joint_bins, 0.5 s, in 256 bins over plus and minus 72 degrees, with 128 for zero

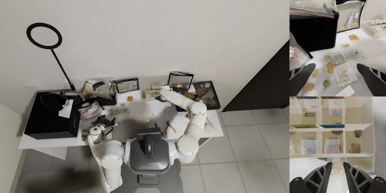R joints -12 -57 -11 -72 135 37 -50, 533 -167 16, 26 0 -97, -1 -100 0, 24. L joints 116 -82 -124 -134 6 50 -51, 354 302 129, 78 -22 -58, -26 -97 1, 82. Camera -174 21 1326, 51 -2 -86, -6 -100 -2

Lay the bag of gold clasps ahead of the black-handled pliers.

128 127 128 126 129 126 126 74 128 128 128 128 128 128 128 255
